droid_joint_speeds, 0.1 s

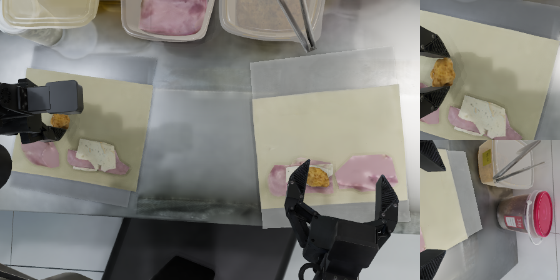R joints 58 -10 -3 -141 -6 21 3, 272 -225 149, 82 12 -57, 14 -99 0, 103. L joints 33 28 -10 -131 -70 51 -83, 173 288 41, 0 0 -100, -90 -43 0, 42. Camera 228 -123 878, 1 14 -99, 35 -93 -13

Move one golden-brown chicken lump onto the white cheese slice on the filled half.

[0.00, 0.00, 0.00, 0.00, 0.00, 0.00, 0.00, 0.00, 0.18, 0.06, -0.09, -0.13, -0.04, -0.13, 0.10, 0.61]
